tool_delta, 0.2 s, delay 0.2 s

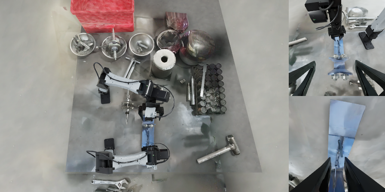R 34 1183 -118, 0 100 8, -99 1 -13, 33. L 39 1011 76, 2 66 -75, -100 5 1, 97. Camera 1280, 0 98 21, 100 0 0

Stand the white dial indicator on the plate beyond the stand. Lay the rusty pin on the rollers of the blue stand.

R463496444510503470500 L527502467503493486495
